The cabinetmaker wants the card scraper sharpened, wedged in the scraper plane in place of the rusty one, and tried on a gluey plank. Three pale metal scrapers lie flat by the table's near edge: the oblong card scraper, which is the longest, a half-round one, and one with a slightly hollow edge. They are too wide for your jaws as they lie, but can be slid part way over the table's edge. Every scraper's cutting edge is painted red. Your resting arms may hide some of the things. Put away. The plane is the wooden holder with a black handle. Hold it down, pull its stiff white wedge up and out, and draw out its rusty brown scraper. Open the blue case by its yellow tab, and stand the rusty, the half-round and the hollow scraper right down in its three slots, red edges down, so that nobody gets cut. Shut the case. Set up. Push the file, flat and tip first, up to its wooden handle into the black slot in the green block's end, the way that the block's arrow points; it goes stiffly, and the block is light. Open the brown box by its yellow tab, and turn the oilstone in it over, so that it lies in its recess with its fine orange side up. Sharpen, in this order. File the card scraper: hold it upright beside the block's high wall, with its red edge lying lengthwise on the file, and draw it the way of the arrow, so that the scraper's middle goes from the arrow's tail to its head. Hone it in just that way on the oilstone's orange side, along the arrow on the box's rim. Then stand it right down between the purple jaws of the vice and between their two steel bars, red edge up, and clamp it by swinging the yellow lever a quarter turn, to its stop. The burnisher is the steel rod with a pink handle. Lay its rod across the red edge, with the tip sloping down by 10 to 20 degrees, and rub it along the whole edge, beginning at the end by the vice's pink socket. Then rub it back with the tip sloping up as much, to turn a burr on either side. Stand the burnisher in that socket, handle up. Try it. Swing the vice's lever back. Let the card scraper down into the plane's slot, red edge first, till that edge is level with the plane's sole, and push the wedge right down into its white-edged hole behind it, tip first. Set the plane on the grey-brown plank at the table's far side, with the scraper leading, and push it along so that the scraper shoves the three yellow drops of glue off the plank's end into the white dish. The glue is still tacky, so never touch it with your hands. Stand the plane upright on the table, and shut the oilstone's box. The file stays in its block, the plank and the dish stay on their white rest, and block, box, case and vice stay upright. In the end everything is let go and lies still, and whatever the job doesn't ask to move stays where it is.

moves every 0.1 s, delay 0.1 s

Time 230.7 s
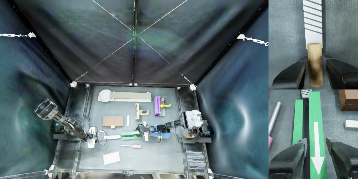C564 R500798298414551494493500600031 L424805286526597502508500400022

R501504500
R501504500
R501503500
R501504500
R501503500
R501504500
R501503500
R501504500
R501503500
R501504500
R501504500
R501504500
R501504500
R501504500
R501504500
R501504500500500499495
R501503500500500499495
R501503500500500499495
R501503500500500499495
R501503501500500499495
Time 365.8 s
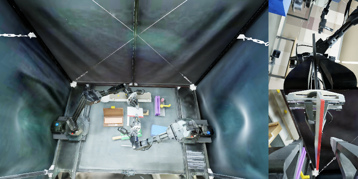C564 R502756325496513599525404514045 L508758334555504417528405514004

R502485503500501504500
R502485503500501504500
R502485503500500504500
R502485503500500504500
R501485503500500504500
R502486503500501504500
R502486503500501504500
R502486503500501504500
R502486503500500504500
R502486503500500504500
R502486502500501504460
R502486503500501504460
R502486503500501504468
R502486503500500504488
R502487502500501504500
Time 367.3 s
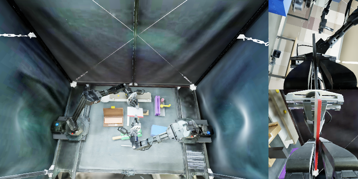C564 R503755325496513599525404513004 L508758334555504417528405514004

R501487502500500504500
R501488502500500503500
R501488502500500503497
R502488503500501503497
R501488502500500503497
R502487502500500504497
R502488502500500503497
R501488502500500503497
R501488502500500503497
R502488502500500503497
R502488503500501503497
R501488502500500503497
R501488502500500503497
R501488502500500503497
R501488502500500503497
R501488502500500503497
R501488502500500503497
R501488502500500503497 L500500500500500500527
R501488502500500503497 L500500500500500500527
R502488502500500503497 L499501500500501500520
R502489502500500503497
R501489502500500503497
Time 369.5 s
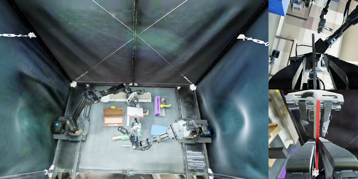C564 R503755325496513599526404513004 L508758334555503417528405515029

R501489502500501503497
R502489502
R502489502
R501489502 L501502500
R503489498 L495504514
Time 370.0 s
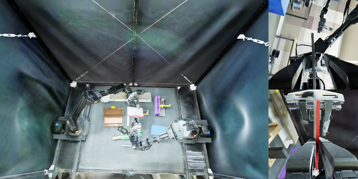C564 R503755325496513599526404513004 L508757334555503416527405514029

R504488495 L491504529
R504488491500500503497 L487506541
R503489491500500503497 L489507535
R507475497497503504497 L490501512506500504500
R511462506494507505497 L491496490512501507500
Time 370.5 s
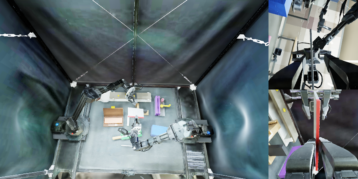C564 R504755323497513599525404513004 L504757345555505417527405513029

R511460509494507506497 L493491483513502506500
R513459514493508507497 L492488480513502504500
R516458517492509507497 L490491478514502505500
R519455519491510507497 L489490477515502505500
R514466514494507506497 L492493483510502503500
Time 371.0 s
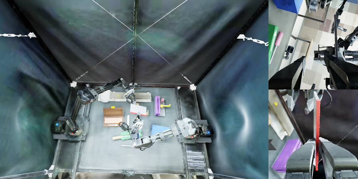C564 R509742326507523597531407520004 L501754339552525419535407494029

R517471517492508507497 L489494482512501503500
R521472521489511507497 L484493480516501505500
R520474520490510507497 L486492482514501504500
R522480525489512508497 L483493481516501503500
R524486526487513508497 L478495481519501503500
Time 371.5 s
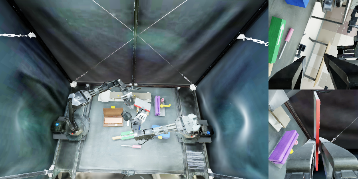C564 R516734334518537591539412528004 L495750332549544425539412474029

R527490528485515509497 L473493481523500503500
R528494531485517510497 L471493481523501502500
R527496527485517511497 L470496485523500501500
R526497524486516511497 L469497488524500501500
R526496520486516512497 L468499492524499500500
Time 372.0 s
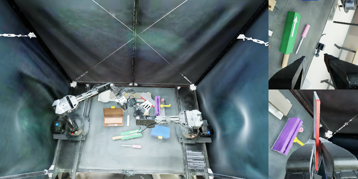C564 R526734345532558575554424535004 L484746324548567443540426446029

R525496518487516513497 L468499494524500499500
R524495516487516513497 L467499497523499499500
R523494515487516513497 L468500500523499498500
R522492513488516514497 L468499502523499497500
R521491511488516515497 L469501504523500496500
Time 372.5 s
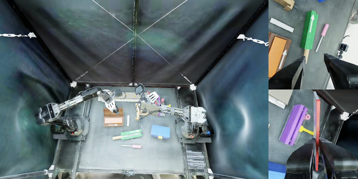C564 R536735352537577552573441535004 L469742322553580471537447424029

R519490508489515516497 L470501505523500496500
R518490508489515516497 L471500507523499495500
R517492508489515516497 L472501508522500495500
R516495508489515517497 L473501510522500494500
R515502508489515517497 L474500511522500494500
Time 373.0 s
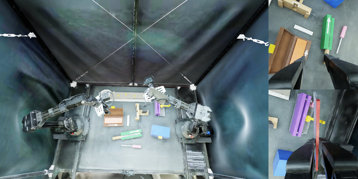C564 R544734356529591529590463524004 L456738324562579499533473410029

R515508508489514516497 L475500511522500493500
R513522507490512513497 L479501510519500494500
R510532507492510512497 L482502510517500495500
R507533505494508510497 L487503509514500496500
R507535502495507508497 L495506506509500499500
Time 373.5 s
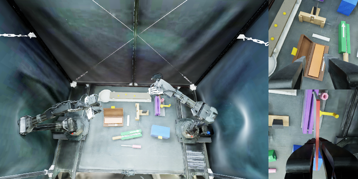C564 R549743360514598511598485510004 L444734328572566521531495405029

R507537500495507507497 L501509505504500502500
R507540499495507508497 L504511503501500503500
R506528499497506506497 L505511504500500503500
R506523499498506505497 L505511503500500503500
R506522497498505504497 L505511504500500504500
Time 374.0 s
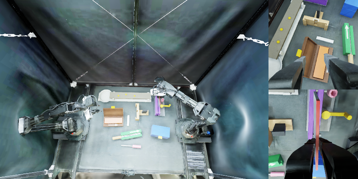C564 R552758360506600504600494501004 L443733328574563524531499405029

R506522497498505504497 L504511504500500504500
R506519498498505504497 L505511504500500504500
R505514498499504504497 L504511504500500504500
R503511498500503503497 L504511504500500504500
R502509498 L504511505500499504500
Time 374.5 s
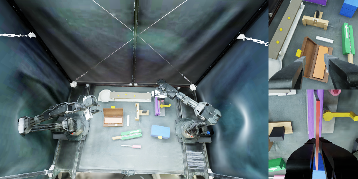C564 R554767359501600501600499496004 L443733328574563523530499405030

R501508499 L505511505500499504500
R501508499 L505511504500499504500
R501508499 L505511504500499504500
R502509498 L505511504500500503500
R501506499 L505511503500500503500
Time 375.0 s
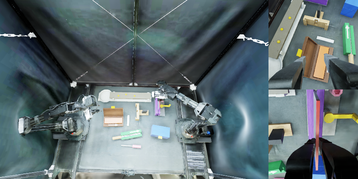C564 R554770359500600502600500495004 L442733328574563524531500405030

R501504499 L505511503500500504500
R501502499 L505511504500500504500
R501502499 L505511504500500504500
L505510504500500504500
L504510504500499504500
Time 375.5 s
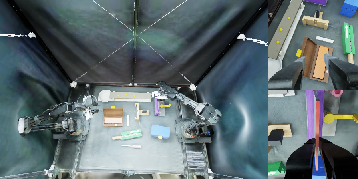C564 R554771359500600502600500495004 L443733328574563523530500405030

L504510504500499504500
L505510504500500503500
L505509503500500503500
L505510504500500503500
L505510504500499504500
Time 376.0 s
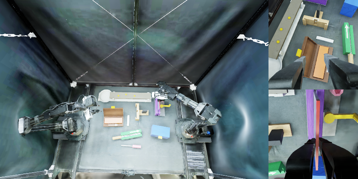C564 R554772358500600501600500495004 L442733328574563523530500405030

L505510504500500504500
L505510504500500504500
L505509504500500503500
L505509504500499503500
L505510505500499503500
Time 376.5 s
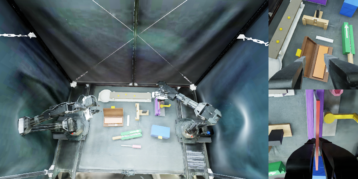C564 R554772358500600501600500494004 L442733328574563523530499405030

L506510505500500503500
L505510504500500503500
L505510504500499504500
L505510504500499504500
L505510504500500504500
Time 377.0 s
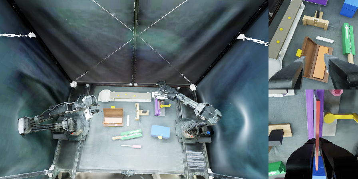C564 R554771358500600501600500494004 L442733328574563524531499405030

L505510503500500503500
L505510503500500503500
L505510504500500504500
L505511504500500504500
L505510504500500504500
L505510504500499503500
R499501500499499499497 L505509505501499503500
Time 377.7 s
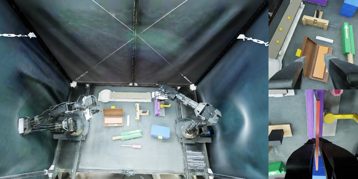C564 R554771358500600501600500494004 L442733328574563523530499405030

R500505500 L505510504500500504500
R500508499497500498497 L505511503500500504500
R499507500 L505510503500500504500
R500508500498500498497 L505510503500500504500
R500509500498500497497 L505510503500500503500
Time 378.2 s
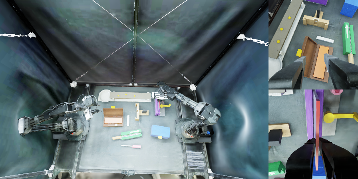C564 R554773358501600500600499494004 L442733328574563524531500405030

R500508500 L506511503500500503500
R500509500498499498497 L506510504500500503500
R500509500498500498497 L505511503500500504500
R500509500497500498497 L505511503500500504500
R500507499498499498497 L505511503500500504500
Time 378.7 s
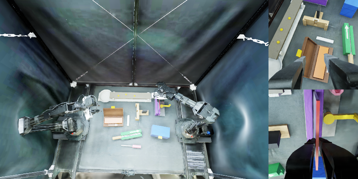C564 R554775358503600498600497494004 L442733328575562524531499405030

R500504500 L505511503500500504500
R500503500 L505511504500500504500
R500503500 L505511503500500504500
R500503501 L505511503500500504500
R500503501 L505511503500500504500
R500502500 L505511503500500504500
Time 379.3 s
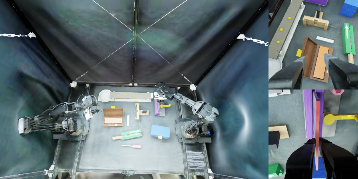C564 R554776358504600497600496494004 L442733328574562524531500405030

L505511503500500504500
L505511503500500504500
L505511503500500504500
L505511503500500504500
L505510503500500504500
L505511503500500504500
L505510503500500504500
L506510503500500503500
